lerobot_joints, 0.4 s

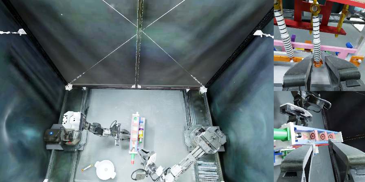R joints 39 13 0 110 -84 -139, -116 -16 275, 69 62 -36, 56 -15 82, 22. L joints 3 19 58 7 -72 -8, 0 34 99, -7 -99 -8, -99 5 12, 10. Camera -219 19 1244, 45 -2 -89, 1 -100 2
{"right_j1.pos": 39.2, "right_j2.pos": 12.9, "right_j3.pos": 0.1, "right_j4.pos": 110.2, "right_j5.pos": -83.7, "right_j6.pos": -138.6, "right_grip.pos": 35, "left_j1.pos": 3.2, "left_j2.pos": 18.9, "left_j3.pos": 58.3, "left_j4.pos": 6.8, "left_j5.pos": -72.4, "left_j6.pos": -7.9, "left_grip.pos": 16}

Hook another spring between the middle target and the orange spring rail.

{"right_j1.pos": 39.2, "right_j2.pos": 12.9, "right_j3.pos": 0.1, "right_j4.pos": 110.2, "right_j5.pos": -83.7, "right_j6.pos": -138.6, "right_grip.pos": 34, "left_j1.pos": 2.9, "left_j2.pos": 22.8, "left_j3.pos": 56.9, "left_j4.pos": 6.3, "left_j5.pos": -78.4, "left_j6.pos": -7.2, "left_grip.pos": 0}
